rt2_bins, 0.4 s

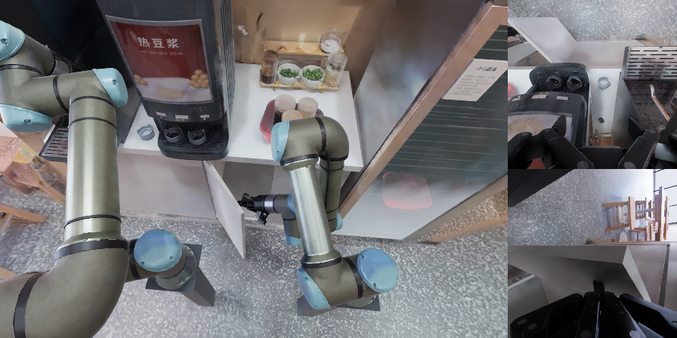R 314 118 668, 22 76 -61, 17 58 79, 0. L 375 520 1209, 48 -3 -88, 3 100 -2, 88. Camera -191 33 1799, 52 3 -85, 8 -100 2

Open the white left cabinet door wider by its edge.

0 108 188 128 122 130 170 254 128 128 128 128 128 128 0
